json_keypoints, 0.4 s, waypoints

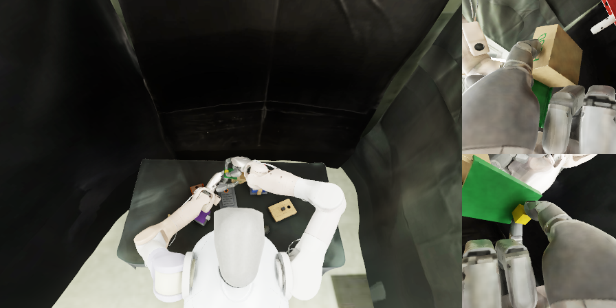R 507 40 263, 0 58 -82, -100 1 1, 14, tips -42 -85 196, -40 -106 195, -22 -78 97, -3 -80 91, 16 -85 80. L 502 -9 196, 13 -99 -8, 99 13 0, 52, tips -50 67 198, -49 132 199, -25 78 97, -3 80 93, 15 86 83. Camera -113 10 1352, 56 0 -83, 0 -100 -1
{"right": {"points": [506.9, -29.6, 360.4, 523.7, 39.7, 262.4, 489.8, 40.0, 262.7], "thumb": [-41.8, -85.2, 195.9], "index": [-39.8, -105.8, 194.5], "middle": [-21.8, -78.3, 97.4], "ring": [-2.6, -79.8, 90.8], "little": [15.7, -85.5, 80.3]}, "left": {"points": [486.7, 109.9, 206.3, 538.2, -3.8, 196.4, 466.7, -13.3, 196.1], "thumb": [-49.6, 67.2, 198.0], "index": [-48.6, 132.1, 198.8], "middle": [-24.7, 78.4, 97.3], "ring": [-2.9, 80.1, 93.3], "little": [15.0, 85.5, 83.0]}}

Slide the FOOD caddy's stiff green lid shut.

{"right": {"points": [506.7, -36.8, 358.1, 516.6, 32.6, 260.1, 496.6, 32.8, 260.3]}, "left": {"points": [486.8, 116.2, 208.5, 516.3, -0.6, 198.6, 489.0, -4.2, 198.5], "thumb": [-49.6, 67.0, 198.0], "index": [-48.7, 132.4, 198.8], "ring": [-2.8, 80.1, 93.4]}}
